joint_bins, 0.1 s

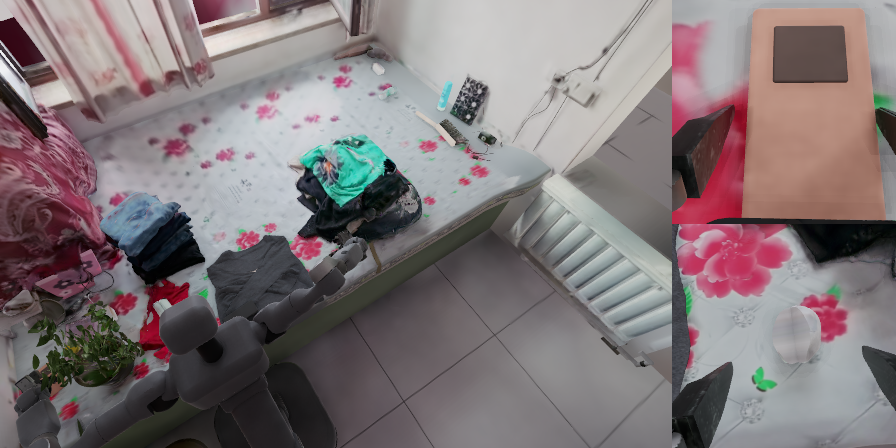R joints -45 -49 -46 97 103 -3 -40, 245 -678 143, 50 0 -86, 0 -100 0, 88. L joints 2 4 54 -78 -93 23 4, 463 715 4, 63 17 -76, 26 -97 0, 88. Camera -528 -175 1701, 49 -31 -82, -54 -84 0

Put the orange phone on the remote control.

128 128 128 128 128 128 128 255 127 128 128 128 128 128 128 255
